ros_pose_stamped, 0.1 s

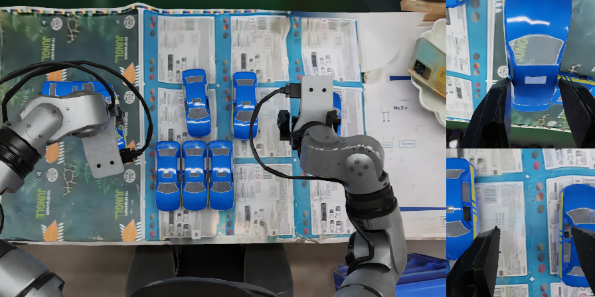R 314 -159 78, 50 -1 -87, 0 -100 1, 59. L 297 176 91, 14 6 -99, -24 97 2, 40. Camera 150 3 865, 13 -3 -99, 1 -100 3
right_pose: {position: {x: 0.3142, y: -0.1593, z: 0.0782}, orientation: {x: 0.966, y: -0.001, z: 0.258, w: 0.004}}
right_gripper: {position: 0.0590}
left_pose: {position: {x: 0.2967, y: 0.1764, z: 0.0908}, orientation: {x: -0.120, y: 0.990, z: 0.020, w: 0.074}}
left_gripper: {position: 0.0401}

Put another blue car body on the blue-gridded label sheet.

right_pose: {position: {x: 0.3122, y: -0.1713, z: 0.0777}, orientation: {x: 0.969, y: -0.006, z: 0.248, w: 0.005}}
right_gripper: {position: 0.0602}
left_pose: {position: {x: 0.3089, y: 0.1604, z: 0.0960}, orientation: {x: -0.104, y: 0.991, z: 0.012, w: 0.082}}
left_gripper: {position: 0.0335}
